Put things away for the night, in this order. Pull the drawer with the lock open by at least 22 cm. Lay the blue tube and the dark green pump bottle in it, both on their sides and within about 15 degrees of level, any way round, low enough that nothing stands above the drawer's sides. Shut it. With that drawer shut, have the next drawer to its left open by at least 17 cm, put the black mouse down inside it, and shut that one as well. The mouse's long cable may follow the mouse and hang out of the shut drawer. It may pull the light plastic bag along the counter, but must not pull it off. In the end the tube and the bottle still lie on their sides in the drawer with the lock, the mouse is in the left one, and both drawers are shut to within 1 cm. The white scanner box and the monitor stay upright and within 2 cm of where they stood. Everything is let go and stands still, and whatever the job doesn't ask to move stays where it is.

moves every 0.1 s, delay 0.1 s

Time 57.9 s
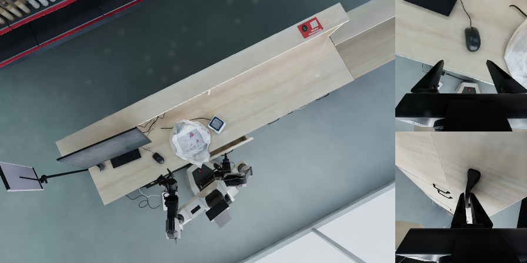C585 R565907237499550587481415549010 L444863210450566556573496569087

R517498471501497495491 L496517532495497499500
R517498471502497495491 L493514530496497498495
R517498472502498496491 L491510526497496498495
R515498475502498496492 L490507522497496498500
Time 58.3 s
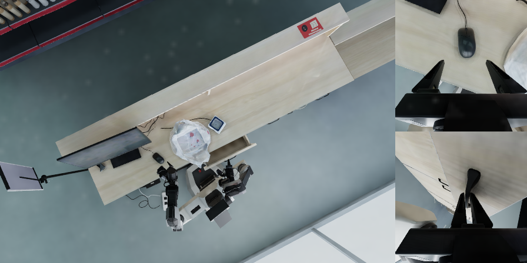C585 R571907225500550586481415549010 L442868221449570550570499572083

R510498484501497496492 L492504515498498499500
R509498488501498496491 L494502510
R508498488 L495502506500499499500
R509498489 L496501505
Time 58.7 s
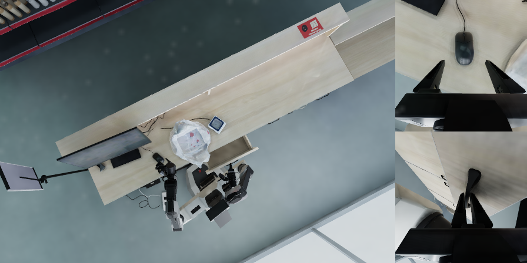C585 R574907219499550586479415549010 L440870226449572547568500573083

R508498491 L497501504500498499500
R506498493 L498503503
R505498494 L498503503
R505498495 L498501502
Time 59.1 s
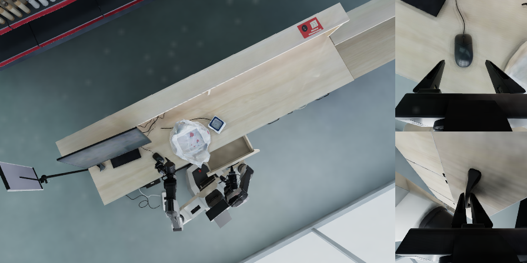C585 R576907216499550586479415549010 L439870227449572547567500574083

R506498495 L498500501
R506498495
R505498497
R503498500
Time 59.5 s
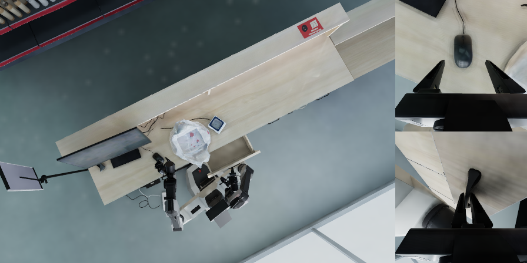C585 R577907213499550586479415549010 L439870227449572547567499574083

R502498501 L498501500
R502498501 L499501500
R502498501
R502498502
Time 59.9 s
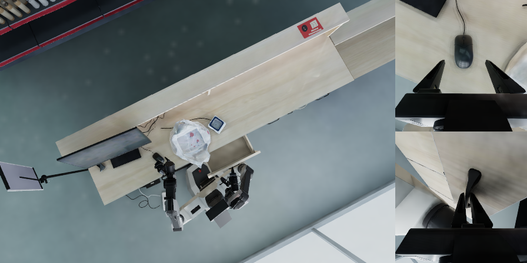C585 R577907213499550586478416549009 L439870227449572546567500574083

R502498502
R502498501
R502498501
R502498501
R502498501
R502498501
R502498501
R502498501
R501499502
R501499502 L498505502
R501499502 L495510504
R501499502 L489520508499499500493
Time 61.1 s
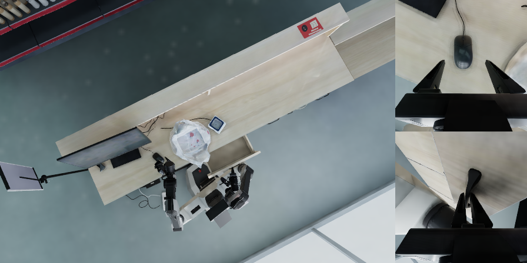C585 R577907213499550586478416549010 L438870229449572547567498574083

R501499502 L484530510498498500493
R501499501 L485530510
R501499501 L487524508
R501499501 L491513505500499500490
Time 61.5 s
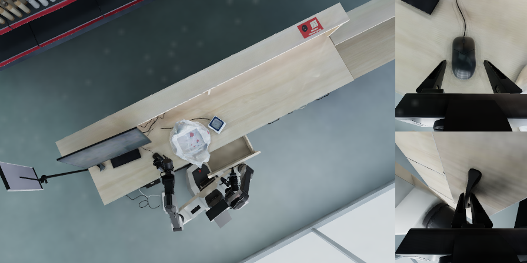C585 R577907213499550586478416549010 L433881233448573545566500575077

R501499501 L493506503501499500490
R501499501 L497503501500500500460
R501499501 L498502500500500500460
R501499501 L499500500500500500460
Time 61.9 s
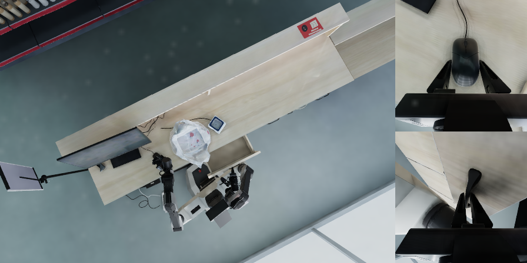C585 R577907213499550586478416549010 L432882234448572545565499576053

L499500499500500500460
L499500499500500500460
L499500500500500500460
L500497498
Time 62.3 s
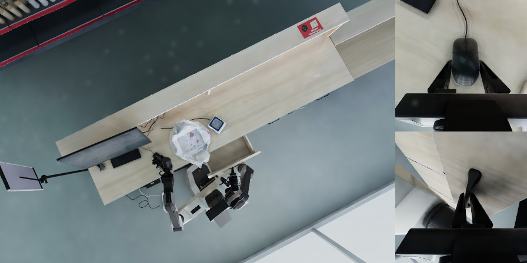C585 R577907213499550586478416549010 L432882234448572546565499576053

L500492497
L502484494
L503477493
L503475495
L502478498
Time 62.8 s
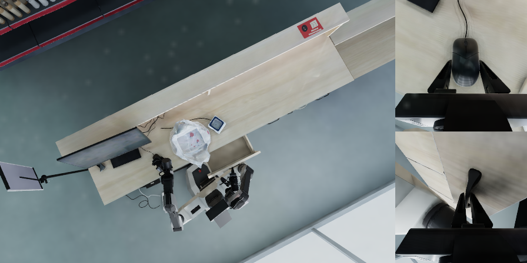C585 R577907213499550586478416549010 L432877231448574543565501576053

L501488499
L501494500
L501497500
L501497501
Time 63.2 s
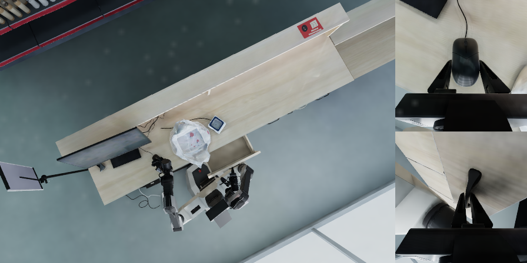C585 R577907213499550586478416549010 L432875230448573544565501576053

L501496501
L501497500
L501497500
L501496501
L501496501
L501497500
L501497501
L501497501
L501497501
L503497495
L506498490
L513498478
L518498470
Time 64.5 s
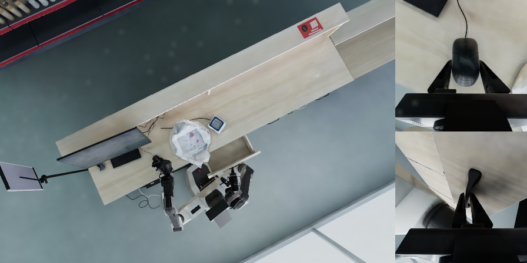C585 R577907213499550586478416549010 L434875227449573545565500576053

L515497473
L514497472
L515500469
L519500464
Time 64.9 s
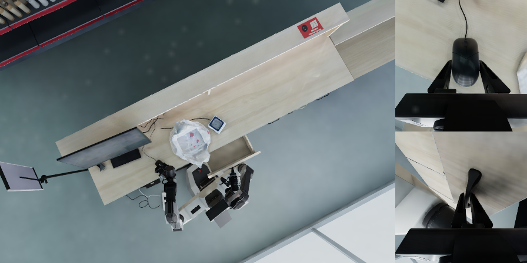C585 R577907213499550586478416549010 L440876216449573544565500576053

L513498477
L514499477501504500490
L517501473501506500490
L517501473500506500490
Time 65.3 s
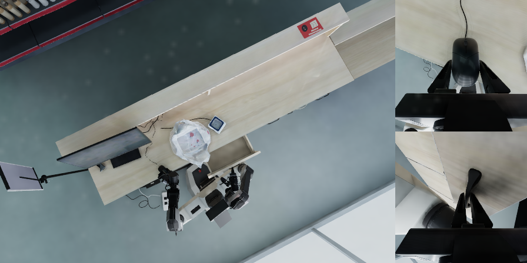C585 R577907213499550586478416549010 L445877205450573546568500574053

L519500479501511501490
L521503480501516501490
L523504478501519500490
L522503479502520500490
